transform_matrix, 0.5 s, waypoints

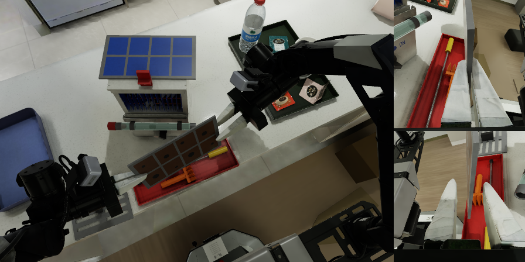R 349 -87 190, -16 94 -29, 96 8 -27, 26. L 329 114 182, 3 -98 -21, -95 -9 29, 4. Camera 174 48 717, 34 -16 -93, -42 -91 0
right matrix: 0.234 0.959 -0.162 0.349 0.318 0.082 0.945 -0.087 0.919 -0.272 -0.285 0.190; gripper: 0.026
left matrix: 0.299 -0.954 0.032 0.329 -0.189 -0.093 -0.978 0.114 0.935 0.286 -0.208 0.182; gripper: 0.004

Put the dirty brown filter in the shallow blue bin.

right matrix: 0.233 0.959 -0.163 0.353 0.317 0.084 0.945 -0.102 0.919 -0.272 -0.284 0.194; gripper: 0.030
left matrix: 0.298 -0.954 0.030 0.329 -0.191 -0.090 -0.977 0.114 0.935 0.286 -0.209 0.182; gripper: 0.000
